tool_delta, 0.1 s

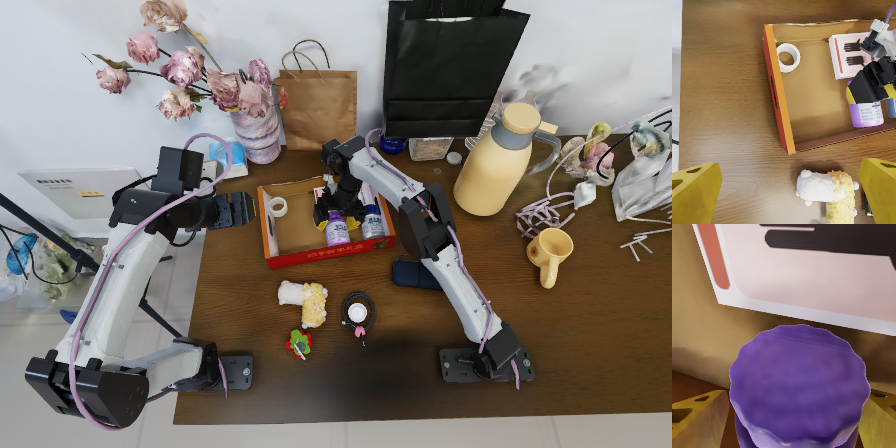R -23 884 490, -28 90 -33, 92 35 17, 69. L -238 665 404, 19 85 49, 97 -24 3, 79. Camera 919, -2 87 49, 100 2 0

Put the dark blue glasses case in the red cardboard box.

R496503499498498499503 L500500500500500500501
